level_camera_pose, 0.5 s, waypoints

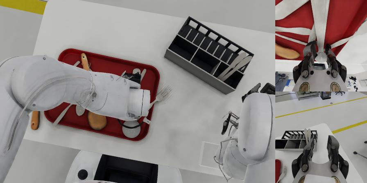R 386 769 135, 51 33 80, 84 1 -54, 44. L -17 977 92, 0 100 0, 100 0 -8, 27. Camera 998, 0 99 17, 100 0 0
R596692284551533580584501446044 L496744273500600500600500492027

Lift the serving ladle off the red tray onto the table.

R596692284551534580584501446045 L496732273500600500600500492000
